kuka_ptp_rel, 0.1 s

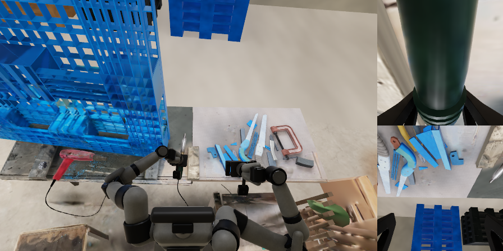R joints 51 80 113 -139 23 -68 -91, 276 -246 335, 55 2 -84, -1 100 1, 89. L joints -33 34 -51 -103 -72 -43 -63, 425 26 42, 22 -13 -97, 12 99 -10, 42. Camera -133 -11 1250, 57 -1 -82, 1 -100 1

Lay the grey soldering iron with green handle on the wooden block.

R: GRIP(89.1)
L: PTP_REL {A1 -0.53, A2 0.24, A3 0.02, A4 -0.54, A5 1.06, A6 0.06, A7 -0.66}
L: GRIP(0.0)
